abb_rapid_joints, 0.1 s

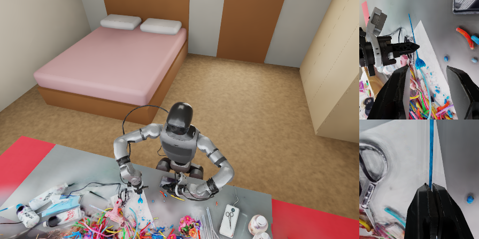R joints -81 -62 89 0 -56 -54 28, 242 -160 38, 4 5 -100, -42 91 3, 3. L joints -79 64 -85 -6 22 -41 -10, 216 -11 120, -9 -81 -58, 0 58 -81, 37. Camera 664 195 1141, -67 -20 -71, -28 96 0
T_ROB_R: MoveAbsJ [-80.8,-62.3,89.1,-0.4,-56.3,-54.4,28.1], vmax, fine, tool0;
T_ROB_R: g_MoveTo 2.6;
T_ROB_L: MoveAbsJ [-79.1,63.8,-85.3,-6.5,21.7,-40.9,-10.0], vmax, fine, tool0;
T_ROB_L: g_MoveTo 37.2;

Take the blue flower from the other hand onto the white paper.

T_ROB_R: MoveAbsJ [-80.4,-63.1,89.2,-1.1,-57.4,-53.8,28.0], vmax, fine, tool0;
T_ROB_R: g_MoveTo 0.5;
T_ROB_L: g_MoveTo 37.7;
